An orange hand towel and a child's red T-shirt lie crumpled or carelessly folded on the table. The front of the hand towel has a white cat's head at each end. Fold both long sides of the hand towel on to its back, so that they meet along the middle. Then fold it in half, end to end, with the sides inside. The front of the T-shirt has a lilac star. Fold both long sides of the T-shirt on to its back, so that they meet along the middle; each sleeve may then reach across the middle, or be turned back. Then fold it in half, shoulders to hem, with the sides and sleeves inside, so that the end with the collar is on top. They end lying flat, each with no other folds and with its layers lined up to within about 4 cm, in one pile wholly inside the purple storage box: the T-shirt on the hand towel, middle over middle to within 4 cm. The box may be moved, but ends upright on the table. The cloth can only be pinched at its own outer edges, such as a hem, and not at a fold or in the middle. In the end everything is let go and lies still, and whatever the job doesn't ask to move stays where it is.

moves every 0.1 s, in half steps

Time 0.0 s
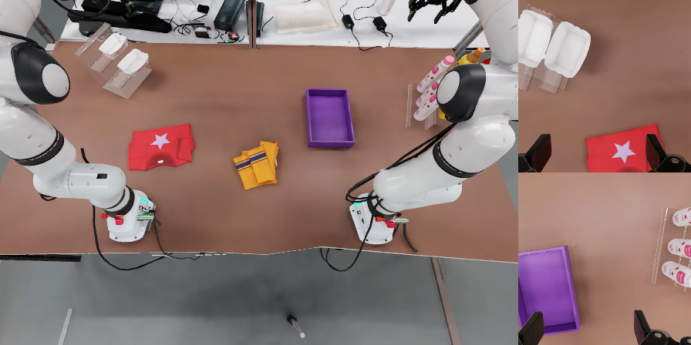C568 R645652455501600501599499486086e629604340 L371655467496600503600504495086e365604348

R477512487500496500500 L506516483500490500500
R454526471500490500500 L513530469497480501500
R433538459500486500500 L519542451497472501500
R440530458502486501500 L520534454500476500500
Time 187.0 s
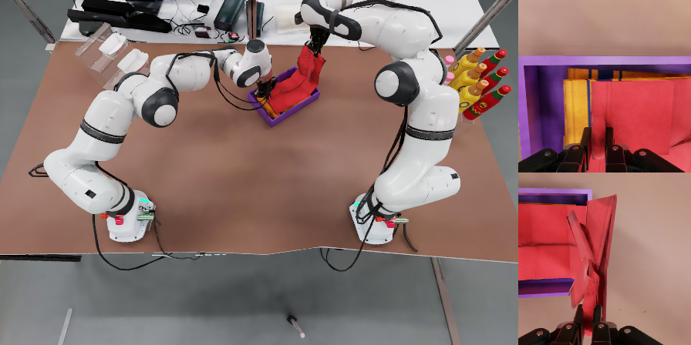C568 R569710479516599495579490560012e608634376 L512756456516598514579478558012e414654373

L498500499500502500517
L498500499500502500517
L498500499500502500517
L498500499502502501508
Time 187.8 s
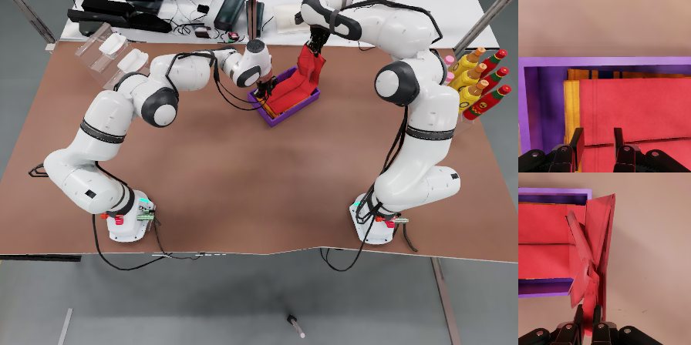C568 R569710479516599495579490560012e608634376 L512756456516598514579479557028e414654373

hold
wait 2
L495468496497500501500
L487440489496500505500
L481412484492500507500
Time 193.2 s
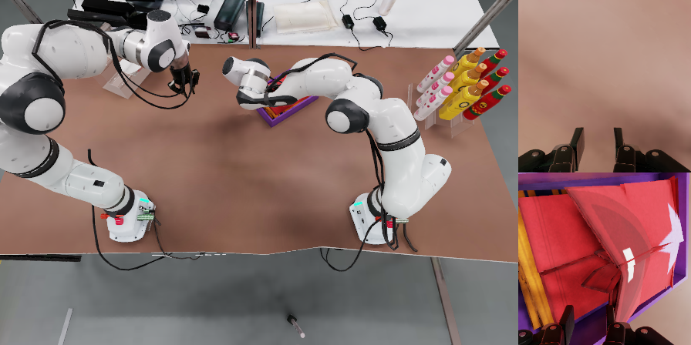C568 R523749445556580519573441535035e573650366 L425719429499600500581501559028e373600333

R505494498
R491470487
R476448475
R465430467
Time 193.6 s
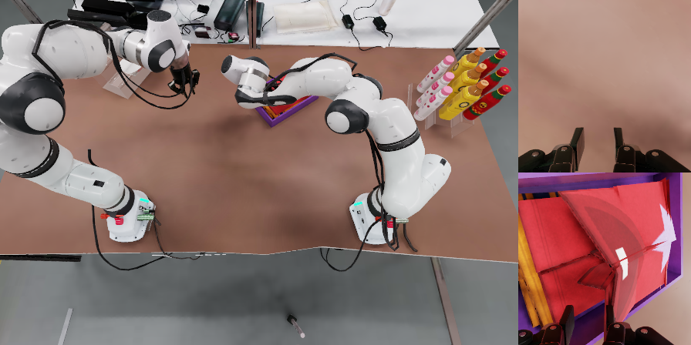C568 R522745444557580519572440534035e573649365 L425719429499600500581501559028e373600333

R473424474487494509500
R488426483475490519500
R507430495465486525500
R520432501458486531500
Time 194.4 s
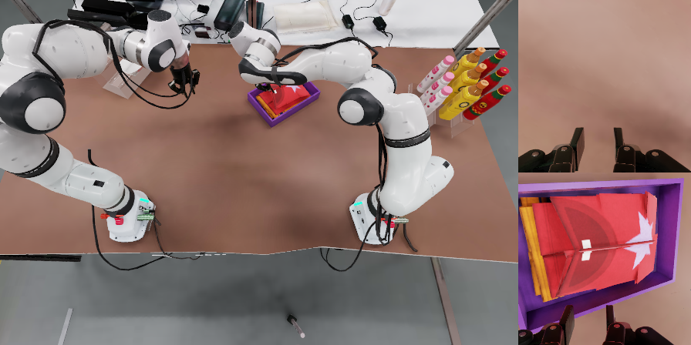C568 R522729447544589508577458548035e580642368 L425719429499600500581501559028e373600334

R497476479478488518500
R496476480481490517500
R496476480481492517500
R496476480481492517500
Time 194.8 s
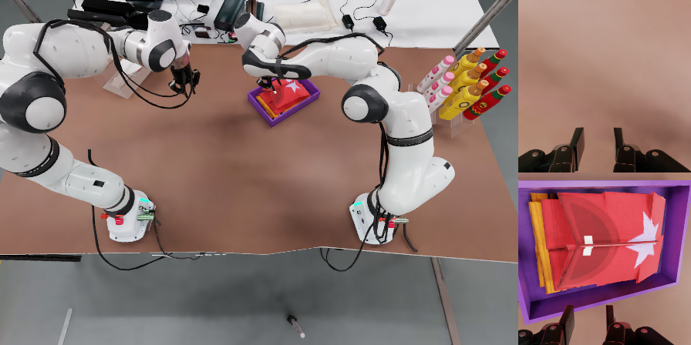C568 R523726447539592503577466554035e583641369 L425719429499600500581501559028e373600334

R497474483481492517500
R497472483481492517500
R497472483479490516500
R496474480482492514500
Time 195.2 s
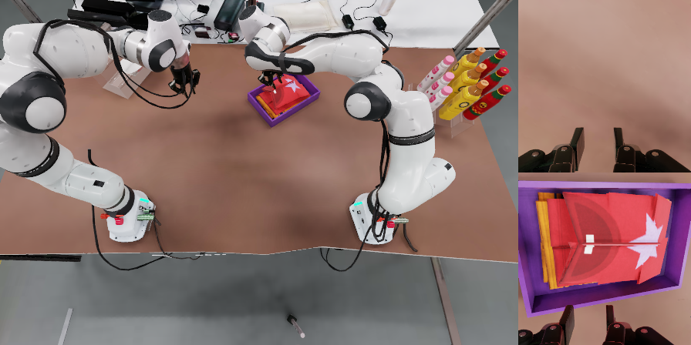C568 R523724448534594499577472557035e584640370 L425719429499600500581501559028e373600334

R494480479485494513500
R493486477487496509500
R494488475488496507500
R493490477489496508500
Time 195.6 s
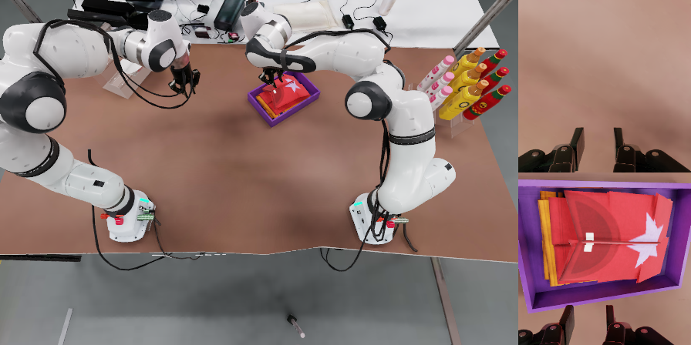C568 R524723448533594497577475559035e585640370 L425719429499600500581501559028e373600334

R492490476489496508500
R495490482492496507500
R502492487496498505500
R504494491
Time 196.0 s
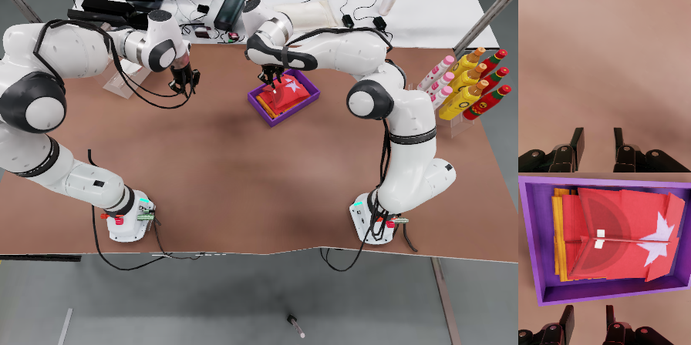C568 R522721447529595494577480561035e586640370 L425719429499600500581501559028e373600334

R505498494
R505502494
R504504495
R501504498
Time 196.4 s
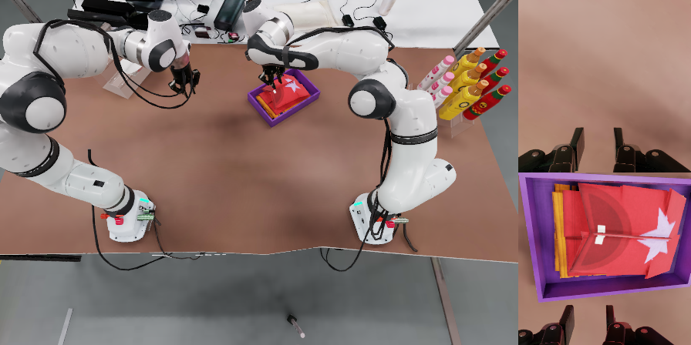C568 R523721445530595494577480561035e587639370 L425719429499600500581501559028e373600334

hold
R498502504
R497500505
R497500505
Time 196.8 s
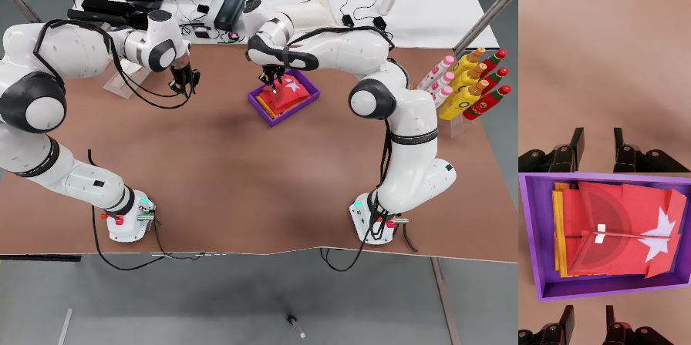C568 R523721445530595494577480561035e587638370 L425719429499600500581501559028e373600334

R498500504
hold
hold
hold
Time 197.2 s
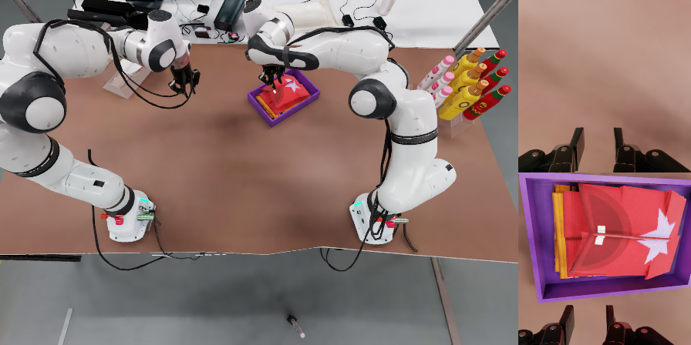C568 R523721446529595494577480561035e587638370 L425719429499600500581501559028e373600334

R505518522503500508532 L526512497504500495500
R511534545507500517532 L553526497508500488500
R519546562508502524530 L579540494512500484500
R521538548506500519517 L568540493510498485500
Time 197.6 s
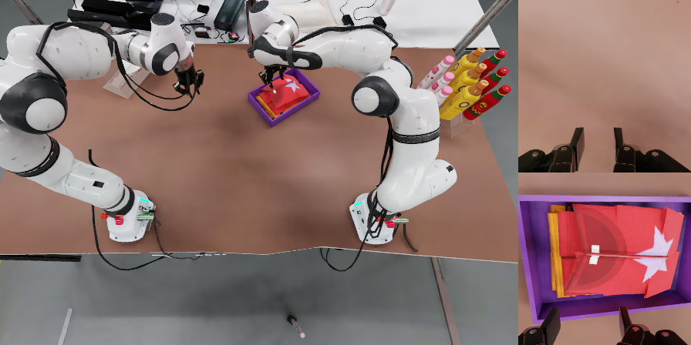C568 R523725451523597498579483559060e589638371 L430720429502600503581497558028e374600334

R521528535504498515505 L572548488508498484500
R511520523502496514500 L577548493509498482500
R503518521502496514500 L588552494510498478500
R500512513501496512500 L570544494508498484500
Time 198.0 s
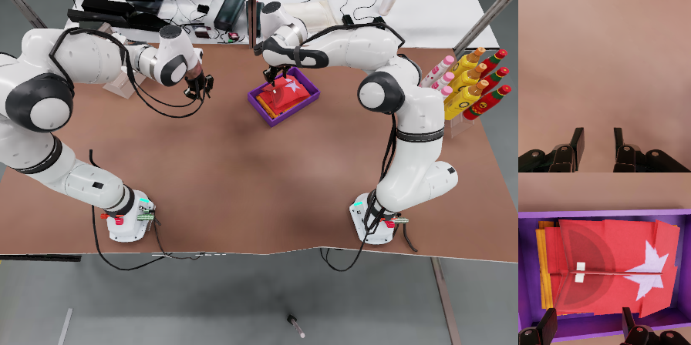C568 R526730458514599501581488558066e595636373 L442726428510599509581487557028e377601337

R503514517501496512500 L571546492508498484500
R504516520503496512500 L574546494509498482500
R503520526504496515500 L586548493512496479500
R505514518501494512500 L569542491509496482500
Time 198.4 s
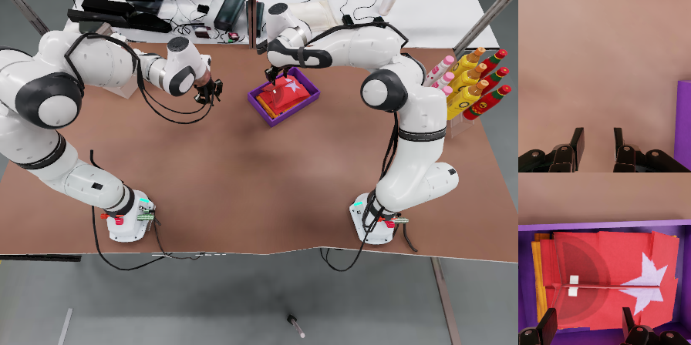C568 R527734462508600504582491557066e597636374 L453731427517598514580478556028e380603341

R505512513500494509500 L571544490509498482500
R501508512501494507500 L574544494509498482500
R497508512500496509500 L583546494510498478500
R497504507499496506500 L565540494508496484500
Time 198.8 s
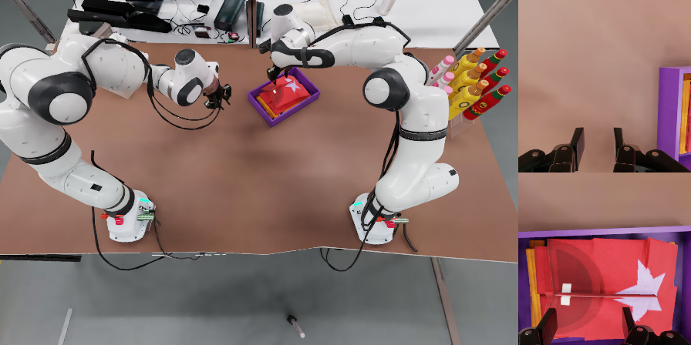C568 R528735465505600505582493557066e599636375 L464736426524595519578469555028e384606345

R498506508499494506500 L568544493508498484500
R497508510501494507500 L573544496509498482500
R496510513500494509500 L582544500511498481500
R497508510500494509500 L565538503510498485500
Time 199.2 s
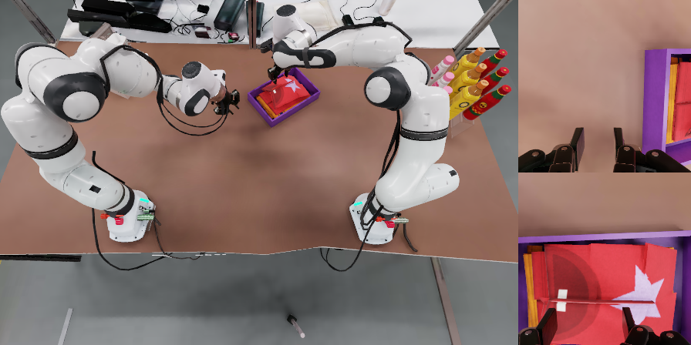C568 R529737467502600506582495557066e600636375 L474741424532592523575461553028e389610349

R499510511500496509500 L569542505510498485500
R498510513500496509500 L575542510512498484500
R498512513500496509500 L580542510513498482500
R496508509499494506500 L569538509511498486500
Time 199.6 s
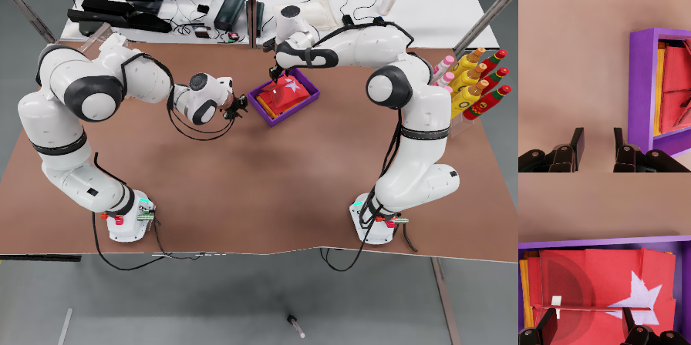C568 R529738469499600508583496556066e601636376 L483746423538589527572454552028e394614353

R494508508499494506500 L563538508511500487500
R492508507499494506500 L552532512510498489500
R492508507499494506500 L547526514510498489500
R492510507499494506500 L540522513507498490500
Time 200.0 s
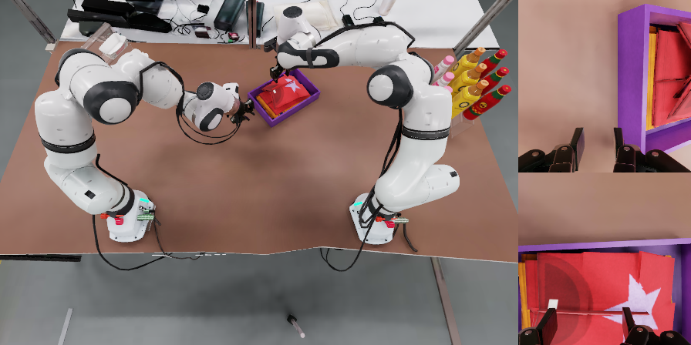C568 R530738470497600509582497556066e602636376 L491750422542586530570449550028e401619355

R492508507497494505500 L534520512507498490500
R492508507497494505500 L527516513506498492500
R490508506498494504500 L523516513506496492500
R490508506498494504500 L521514512506496492500
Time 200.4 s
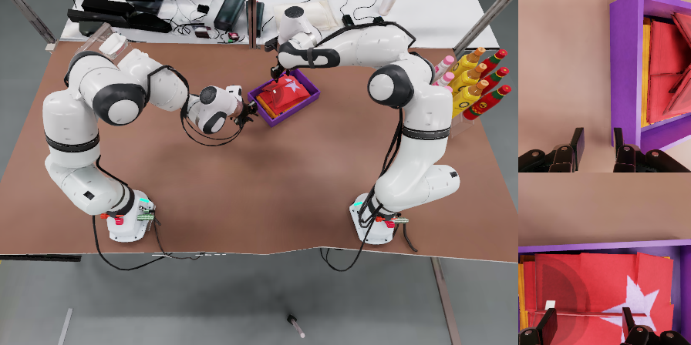C568 R530739471496600509582498557066e603636376 L496752423545584532568445548028e405622356

R488510506498494504500 L522514510505496494500
R490510506497494505500 L522514510505496494500
R490510506497496505500 L514512511503496493500
R490510506498496504500 L510508512503496495500
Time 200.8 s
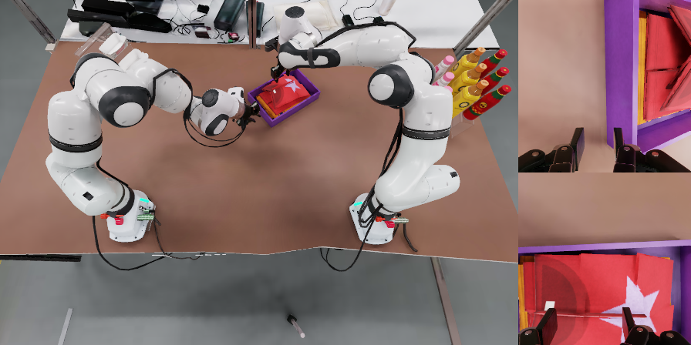C568 R530739471496600509582498557066e603636376 L499753422546583533568444547028e407624356

R488510506498494504500 L503508512503496495500
R487508505498494504500 L501504512502496496500
R488508506498496504500 L501504512502496496500
R490506506 L501504512
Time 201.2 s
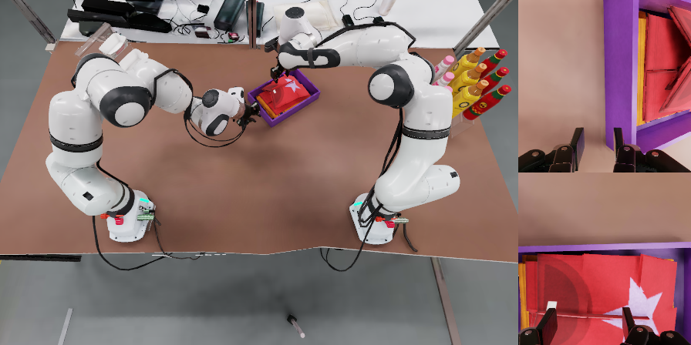C568 R530740471495600508581499558066e603636377 L499754423546582533567443548028e407625357

R494504508 L500504509
R496502509 L499506506
R497498507 L500504504
R498498504
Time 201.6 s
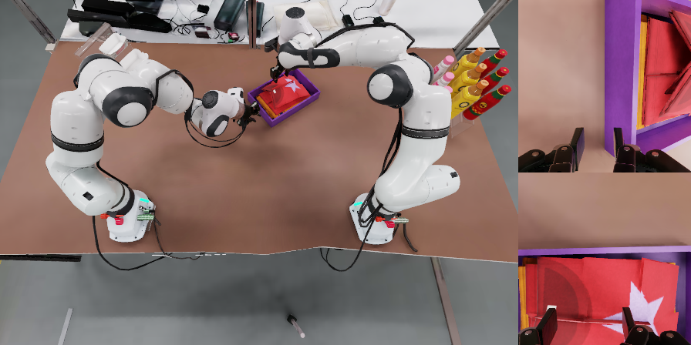C568 R529740471494599508581500558066e603637377 L499755424547582534566442548028e408626357

hold
hold
hold
hold
hold
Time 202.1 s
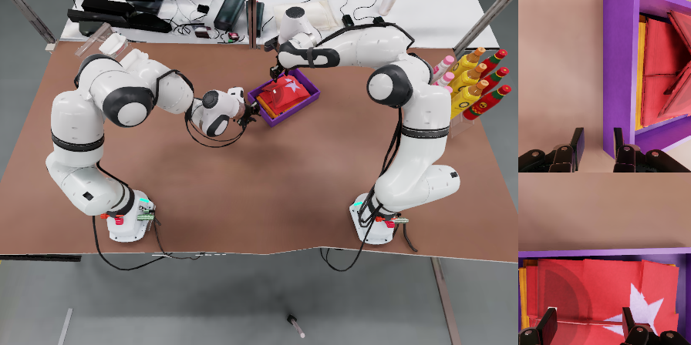C568 R529740472493599508581501558066e603638377 L499754424547581534566442548028e408626357

hold
hold
hold
hold
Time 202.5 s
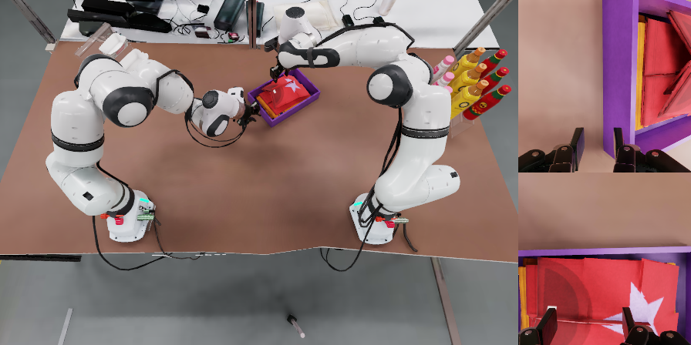C568 R529740472494599508581500558066e603638377 L499754424547581534566442548028e408626357

hold
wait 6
R492500471507512503467 L490498488
R485502444514524507467 L482498482501500498500
R481504415522534509469 L475498474
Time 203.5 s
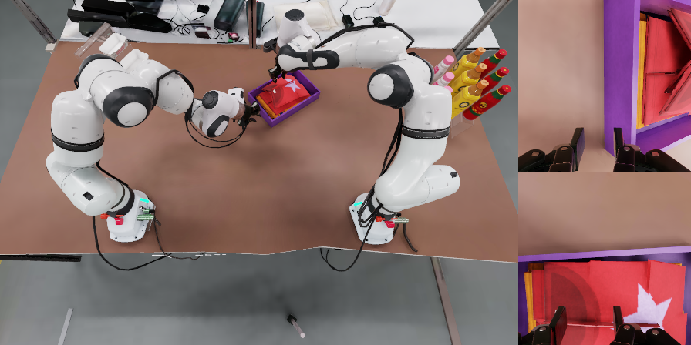C568 R526741470491599511584502554041e603635376 L499755423547581534566442548028e408626357

R487504394525540508484 L467498471
R501502387529542505500 L462494468
R511500390531544504500 L460490467503500499500
R513516413528538502500 L462486468
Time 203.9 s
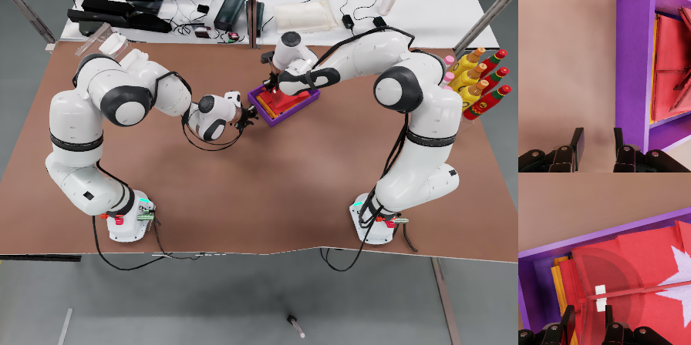C568 R520743455489597524593502536033e601626367 L496756420548581535565441548028e407625357

R514530435523530502500 L466486470
R512534461519520502500 L472486475501500498500
R512524484513512502500 L473488478
R513510495511506501500 L471488477
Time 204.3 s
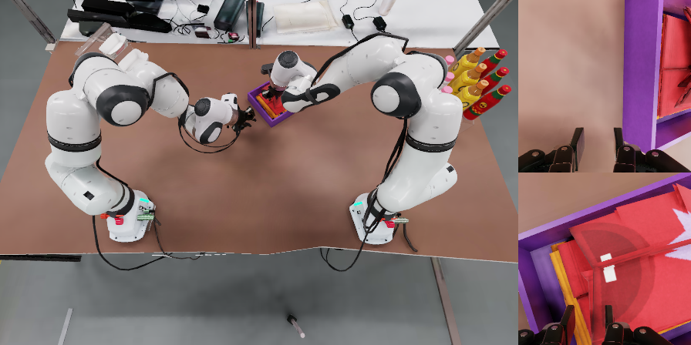C568 R520748448491595531597500526033e598623362 L493756417548581535565441548028e406624356

R511504505508504502500 L469488476504500497500
R507508508508502502500 L468488474
R505508507506502501500 L474488476
R504514506506500501500 L476488477
